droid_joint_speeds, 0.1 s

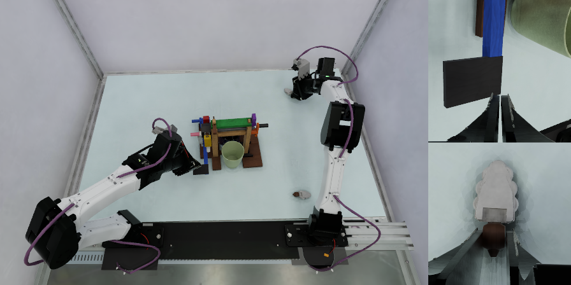R joints -9 145 119 -27 -32 -33, 600 -322 20, 59 45 -67, 59 -81 -3, 14. L joints -39 63 38 -20 0 -59, 219 89 120, 55 -45 -70, 15 -78 61, 0. Camera -185 7 961, 50 2 -87, 0 -100 -3

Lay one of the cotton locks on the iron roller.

[0.15, -0.45, -0.05, -0.41, 0.21, 0.18, 1.00, 0.00, 0.00, 0.00, 0.00, 0.00, 0.00, 1.00]
